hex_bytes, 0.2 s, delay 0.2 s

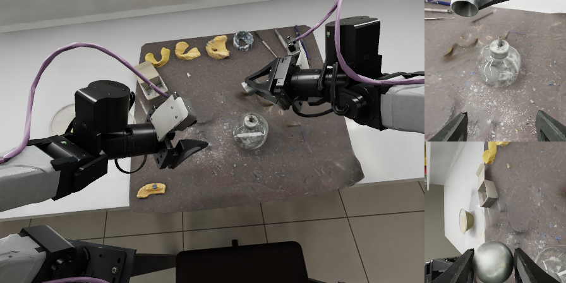R 58 424 318, -80 45 39, 50 86 2, 32. L -65 448 223, 79 52 33, 40 -3 -92, 54. Camera 556, -6 91 41, 100 7 0

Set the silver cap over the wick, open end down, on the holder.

7B27FA7E9725805687B137F87FF8007ED7FF7FA66B
